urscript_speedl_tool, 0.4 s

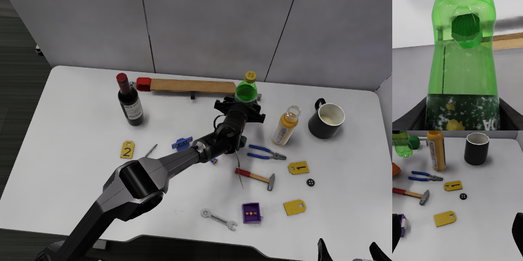R 317 692 81, 7 48 87, 100 -1 -8, 99. L 143 797 510, 30 50 81, -94 0 35, 55. Camera 938, 0 89 46, 100 0 0

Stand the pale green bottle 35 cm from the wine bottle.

speedl(in_tool([0.000, 0.000, 0.000, 0.00, 0.00, 0.00]), a=5) # right
rq_move(0) # right
speedl(in_tool([0.003, 0.001, 0.002, 0.00, 0.00, 0.00]), a=5) # left
rq_move(131) # left
